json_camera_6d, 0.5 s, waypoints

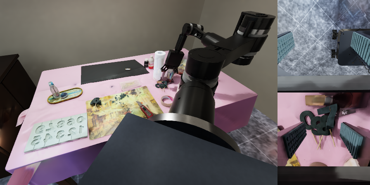R 209 -112 984, -18 73 66, 98 8 17, 56. L -469 555 66, 1 76 65, 43 -59 69, 84. Base. Head -65 40. Camera 642, -1 -76 -65
{"right": {"position": [0.209, -0.112, 0.984], "rotation": [-0.073, -0.679, 0.731, 0.981, 0.083, 0.175], "gripper": 0.056}, "left": {"position": [-0.469, 0.555, 0.066], "rotation": [-0.903, -0.274, 0.331, 0.430, -0.585, 0.688], "gripper": 0.084}, "base": [0.000, 0.000, 0.000], "head": [-1.135, 0.697]}

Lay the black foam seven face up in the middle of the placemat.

{"right": {"position": [0.218, -0.114, 0.987], "rotation": [-0.073, -0.679, 0.730, 0.979, 0.090, 0.181], "gripper": 0.058}, "left": {"position": [-0.469, 0.555, 0.066], "rotation": [-0.902, -0.275, 0.332, 0.431, -0.584, 0.687], "gripper": 0.084}, "base": [0.000, 0.000, 0.000], "head": [-1.135, 0.697]}
